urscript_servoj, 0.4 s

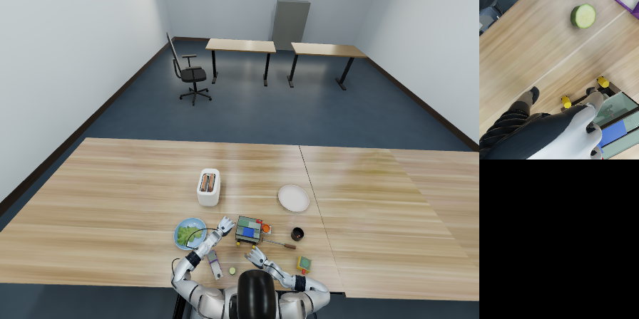R joints -26 -57 66 -42 -64 22 23, 208 -22 101, 19 12 -97, 55 81 21, 59, tips 12 64 137, 13 139 134, -5 80 89, -20 82 88, -33 86 82. L joints -34 57 -35 -10 37 0 -21, 344 106 150, 21 -15 -96, 80 -54 26, 30, tips -5 78 132, -6 122 132, 7 81 87, 20 83 85, 34 87 79. Camera -50 65 1147, 68 1 -74, 6 -100 3
servoj([-0.4567, -0.9908, 1.1487, -0.7260, -1.1163, 0.3819, 0.3966]) # right
rq_move(91) # right
set_thumb([0.012, 0.064, 0.137]) # right
set_index([0.013, 0.139, 0.134]) # right
set_middle([-0.005, 0.080, 0.089]) # right
set_ring([-0.020, 0.082, 0.088]) # right
set_little([-0.033, 0.086, 0.082]) # right
servoj([-0.5944, 0.9939, -0.6054, -0.1725, 0.6427, -0.0070, -0.3613]) # left
rq_move(173) # left
set_thumb([-0.005, 0.078, 0.132]) # left
set_index([-0.006, 0.122, 0.132]) # left
set_middle([0.007, 0.081, 0.087]) # left
set_ring([0.020, 0.083, 0.085]) # left
set_little([0.034, 0.087, 0.079]) # left

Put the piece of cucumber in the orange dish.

servoj([-0.5794, -0.8068, 1.2589, -0.6116, -1.1572, 0.2165, 0.3981]) # right
rq_move(84) # right
rq_move(165) # left
set_thumb([-0.004, 0.078, 0.132]) # left
set_index([-0.006, 0.121, 0.132]) # left
